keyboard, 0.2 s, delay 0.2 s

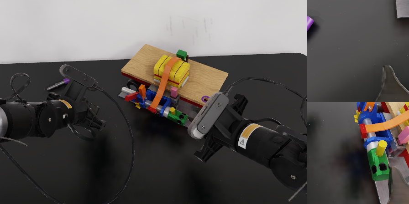R 78 442 311, -52 49 70, 61 -36 70, 16. L -174 502 386, 17 73 66, 87 20 -46, 29. Camera 567, -2 78 62, 100 3 0

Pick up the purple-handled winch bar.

L> a12 r2 w12 k3 e2 x1
